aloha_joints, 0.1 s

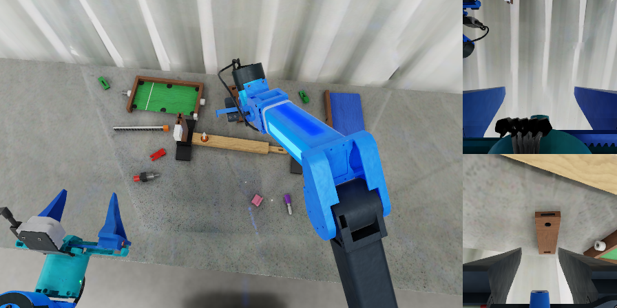R joints 25 147 109 -18 5 9, 563 -27 61, 54 11 -84, -21 98 -1, 48. L joints 1 4 1 -2 4 -2, 246 236 276, 99 -5 -9, 4 100 -5, 84. Camera 138 -2 750, 38 2 -92, 4 -100 0
[0.019, 0.063, 0.022, -0.040, 0.065, -0.039, 1.00, 0.429, 2.571, 1.905, -0.312, 0.094, 0.155, 0.57]

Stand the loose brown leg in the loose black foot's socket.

[0.019, 0.063, 0.022, -0.040, 0.065, -0.039, 1.00, 0.434, 2.650, 2.063, -0.431, 0.076, 0.141, 0.58]
